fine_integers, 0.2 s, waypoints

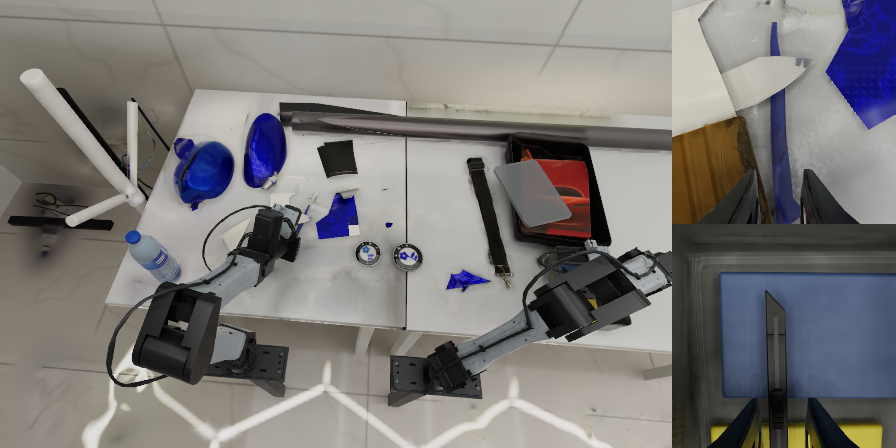R 241 -594 35, 32 -1 -95, 2 -100 1, 24. L 315 154 55, 67 -18 -72, -27 -96 0, 23. Camera -137 0 931, 50 3 -87, 8 -100 0
24059,-59414,3528,30917,276,5035,2416,31545,15409,5480,28020,-3876,11246,2283

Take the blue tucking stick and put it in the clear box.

24042,-59380,3525,30934,272,5026,2476,31761,15342,5355,28030,-3866,11268,2248
